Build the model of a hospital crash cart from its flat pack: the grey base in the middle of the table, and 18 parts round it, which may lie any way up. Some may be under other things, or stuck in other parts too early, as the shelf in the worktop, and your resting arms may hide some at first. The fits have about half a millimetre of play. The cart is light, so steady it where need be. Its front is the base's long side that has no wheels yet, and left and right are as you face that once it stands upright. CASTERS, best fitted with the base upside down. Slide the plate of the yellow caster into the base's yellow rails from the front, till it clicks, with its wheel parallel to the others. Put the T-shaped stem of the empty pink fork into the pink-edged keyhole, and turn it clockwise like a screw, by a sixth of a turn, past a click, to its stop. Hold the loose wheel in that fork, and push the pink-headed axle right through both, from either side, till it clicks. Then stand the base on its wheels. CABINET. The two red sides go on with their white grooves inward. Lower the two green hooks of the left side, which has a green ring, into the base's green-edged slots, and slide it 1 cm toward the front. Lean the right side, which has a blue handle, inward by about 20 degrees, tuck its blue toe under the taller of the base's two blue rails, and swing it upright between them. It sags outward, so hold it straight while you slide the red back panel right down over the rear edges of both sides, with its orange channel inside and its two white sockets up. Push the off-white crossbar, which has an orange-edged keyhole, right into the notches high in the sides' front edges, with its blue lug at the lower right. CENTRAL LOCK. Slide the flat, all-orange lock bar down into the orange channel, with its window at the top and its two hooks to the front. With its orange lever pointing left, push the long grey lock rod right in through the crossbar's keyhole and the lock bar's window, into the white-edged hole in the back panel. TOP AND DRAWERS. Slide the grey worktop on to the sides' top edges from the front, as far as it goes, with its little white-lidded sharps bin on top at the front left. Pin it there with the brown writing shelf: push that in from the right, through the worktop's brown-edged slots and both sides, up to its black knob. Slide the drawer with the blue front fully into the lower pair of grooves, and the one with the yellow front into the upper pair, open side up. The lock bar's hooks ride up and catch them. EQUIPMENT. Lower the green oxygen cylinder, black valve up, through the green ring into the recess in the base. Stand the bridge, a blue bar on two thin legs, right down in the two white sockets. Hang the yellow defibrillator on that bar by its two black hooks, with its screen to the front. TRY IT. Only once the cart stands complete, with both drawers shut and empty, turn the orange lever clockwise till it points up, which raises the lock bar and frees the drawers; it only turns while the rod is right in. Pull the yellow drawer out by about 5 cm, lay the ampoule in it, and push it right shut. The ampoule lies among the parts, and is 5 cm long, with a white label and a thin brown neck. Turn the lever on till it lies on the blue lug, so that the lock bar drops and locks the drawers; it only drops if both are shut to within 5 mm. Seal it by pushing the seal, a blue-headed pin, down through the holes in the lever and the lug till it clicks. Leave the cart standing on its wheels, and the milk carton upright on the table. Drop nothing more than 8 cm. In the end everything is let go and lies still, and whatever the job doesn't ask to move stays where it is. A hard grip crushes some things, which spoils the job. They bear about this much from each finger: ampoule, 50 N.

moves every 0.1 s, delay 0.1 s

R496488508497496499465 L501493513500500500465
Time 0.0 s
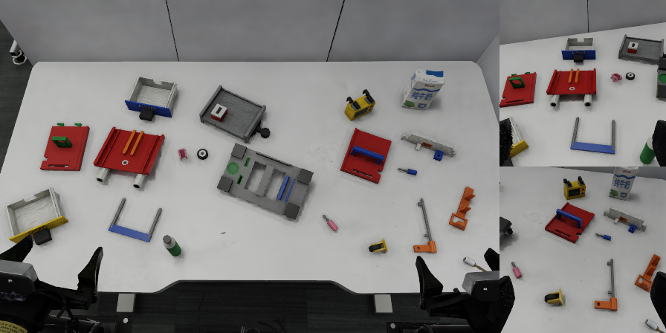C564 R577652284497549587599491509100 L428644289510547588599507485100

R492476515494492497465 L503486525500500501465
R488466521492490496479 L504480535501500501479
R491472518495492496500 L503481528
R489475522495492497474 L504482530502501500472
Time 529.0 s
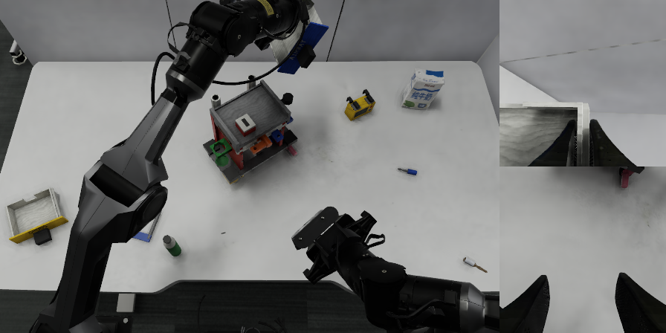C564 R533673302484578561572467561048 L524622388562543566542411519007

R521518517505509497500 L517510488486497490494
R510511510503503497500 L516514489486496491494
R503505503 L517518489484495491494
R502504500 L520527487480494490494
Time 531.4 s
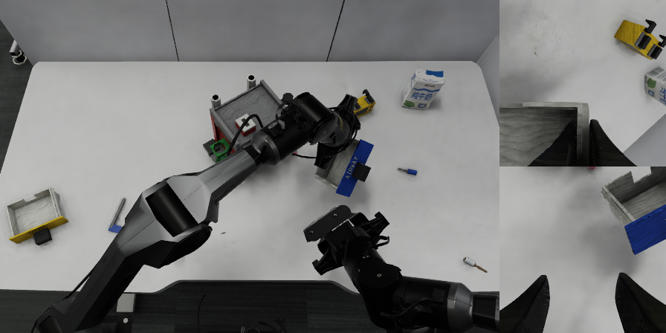C564 R539677306493574566577462551048 L548676351545583532542449575007

L490510482506511514494
L490506485505510512494
L490504487505509511494
L488504487505509511494
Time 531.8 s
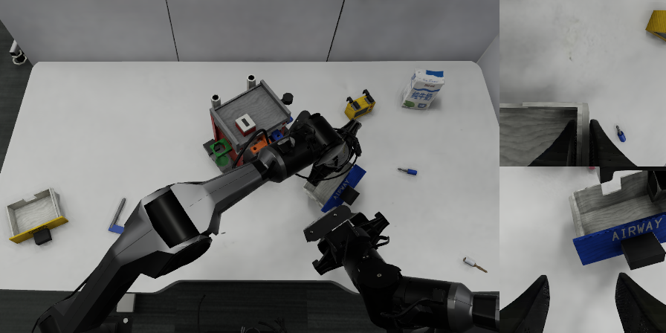C564 R539677306493574566577462551048 L546682344537588530557453567007

L491501491504507508494
L492500494503506507494
L492498495503506506494
L492498495503505506494
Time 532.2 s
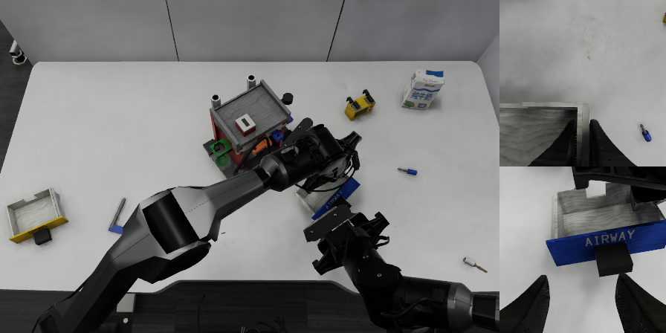C564 R539677306493574566577462551048 L543685339532590529567457560007

L492498494503505507494
L493498495503505506494
L492498495503505506494
L492498495503505506494
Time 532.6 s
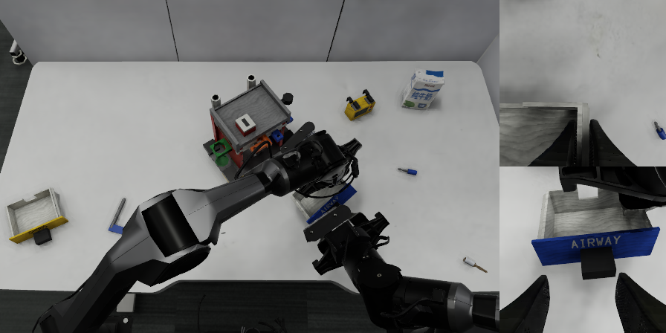C564 R539677306493574566577462551048 L542686337529591529572460556007

L493496498503503505494
L495495500503502503494
L495494501502501502494
L496493502
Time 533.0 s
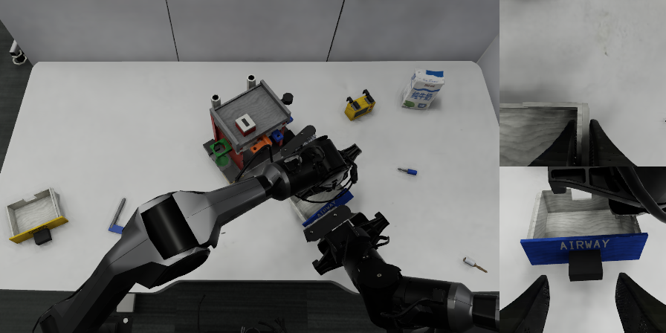C564 R539677306493574566577462551048 L541688335527592529575461554007

L497492502
L497492503
L497493502
L498495502
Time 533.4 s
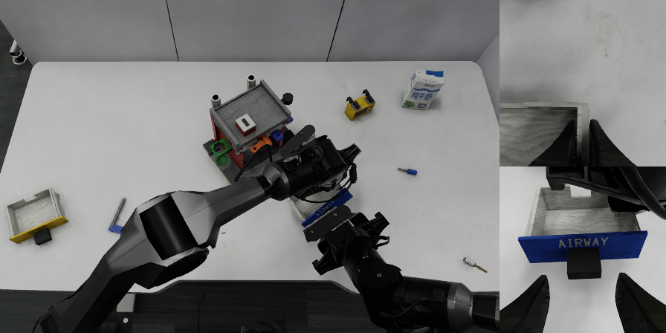C564 R539677306493574566577462551048 L541687336526592529575461554007

L499497501
hold
hold
hold
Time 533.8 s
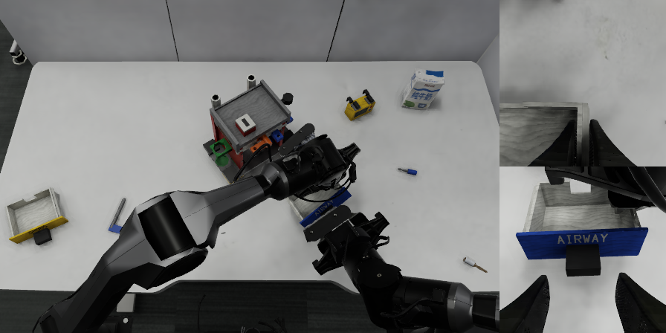C564 R539677306493574566577462551048 L540686336525592530576462553007

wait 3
R500506505
R500511510
R499514511
R497509508
R497508506
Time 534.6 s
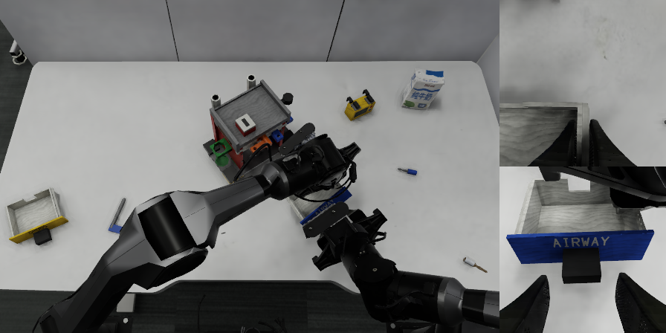C564 R540681309494574566577461551048 L540686336526592530576462553007

R498507506
R499507506499500500500
R498507506
R498507506
